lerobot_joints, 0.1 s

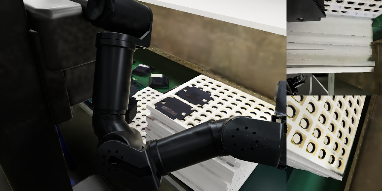R joints 25 -19 -61 -115 3 30 89, 257 -532 262, 71 41 -57, 49 -87 -2, 107. L joints -52 71 -135 -126 120 -19 -39, 163 82 182, 35 -93 -11, 5 -10 99, 2. Camera -327 -683 707, 56 63 -54, 75 -66 0
{"right_j1.pos": 24.7, "right_j2.pos": -18.5, "right_j3.pos": -61.0, "right_j4.pos": -114.6, "right_j5.pos": 3.1, "right_j6.pos": 29.6, "right_j7.pos": 88.5, "right_grip.pos": 100, "left_j1.pos": -52.4, "left_j2.pos": 71.0, "left_j3.pos": -134.5, "left_j4.pos": -126.1, "left_j5.pos": 119.6, "left_j6.pos": -19.1, "left_j7.pos": -38.7, "left_grip.pos": 2}

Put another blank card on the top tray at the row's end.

{"right_j1.pos": 24.7, "right_j2.pos": -18.5, "right_j3.pos": -61.0, "right_j4.pos": -114.6, "right_j5.pos": 3.1, "right_j6.pos": 29.6, "right_j7.pos": 88.5, "right_grip.pos": 100, "left_j1.pos": -58.3, "left_j2.pos": 70.9, "left_j3.pos": -127.9, "left_j4.pos": -131.7, "left_j5.pos": 122.5, "left_j6.pos": -11.6, "left_j7.pos": -27.4, "left_grip.pos": 0}
